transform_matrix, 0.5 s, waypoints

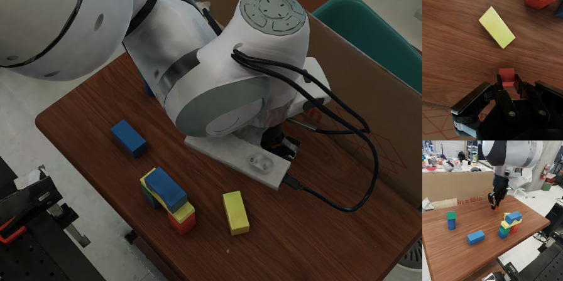R 627 -1 42, 2 1 -100, -35 94 0, 29. Camera 328 -243 792, 31 36 -88, 75 -66 0
matrix: -0.937 -0.349 0.017 0.627 -0.348 0.937 0.007 -0.001 -0.018 0.001 -1.000 0.042; gripper: 0.029

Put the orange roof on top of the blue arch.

matrix: -0.406 -0.914 0.002 0.524 -0.914 0.406 -0.001 0.017 0.000 -0.002 -1.000 0.150; gripper: 0.000
